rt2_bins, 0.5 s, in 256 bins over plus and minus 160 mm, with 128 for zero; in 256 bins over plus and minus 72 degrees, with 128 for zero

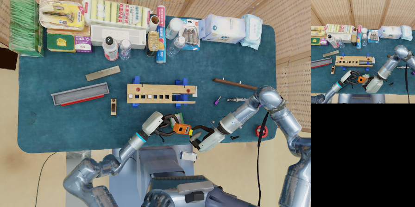R 257 -56 221, 25 20 -95, -95 24 -20, 24, tips -17 98 114, -35 117 140, -40 78 98, -55 78 85, -68 79 71. L 278 5 185, -26 -96 12, 95 -23 20, 35, tips -6 96 120, 12 123 147, 17 79 86, 33 80 75, 51 81 70. Camera 352 246 948, 4 -20 -98, -1 -98 20

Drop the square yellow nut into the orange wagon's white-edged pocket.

0 125 129 127 176 106 131 255 128 128 128 128 128 128 128 128 128 128 128 128 128 128 128 129 131 129 125 122 124 255 128 128 128 128 128 128 128 128 128 128 128 128 128 128 128
